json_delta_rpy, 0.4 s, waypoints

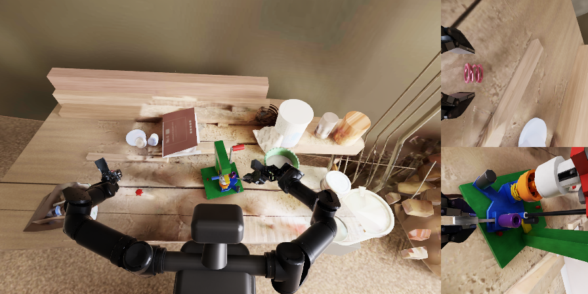R 505 -157 41, 13 70 -70, 98 -18 0, 12. L 497 624 42, 59 39 -71, 56 -83 0, 63. Camera -110 -7 1276, 56 0 -83, 4 -100 2

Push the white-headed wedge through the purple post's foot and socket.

{"right": {"position": {"x": 2.3, "y": 12.2, "z": 2.3}, "rotation": {"roll": 0.4, "pitch": -0.2, "yaw": 0.4}, "grip": 0.00}, "left": {"grip": 0.58}}
